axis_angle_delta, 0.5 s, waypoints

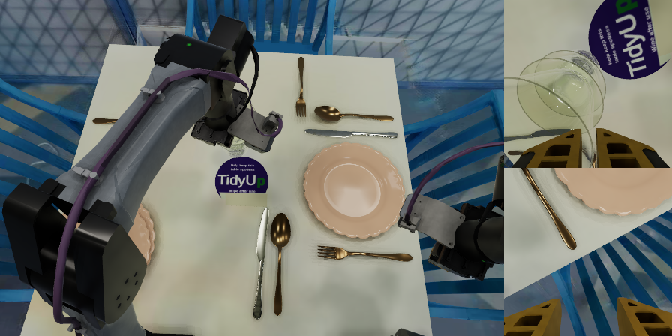R 191 -289 161, 16 -5 -98, 87 -46 17, 34. L 395 80 155, 18 -6 -98, -92 34 -19, 5. Camera 93 25 698, 38 1 -92, 2 -100 0

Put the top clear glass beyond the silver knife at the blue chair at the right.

right position: 0.0 0.0 0.0
left position: 1.5 -0.6 8.5; rotation: -0.36 -0.92 0.18 5.5; gripper: 0.0
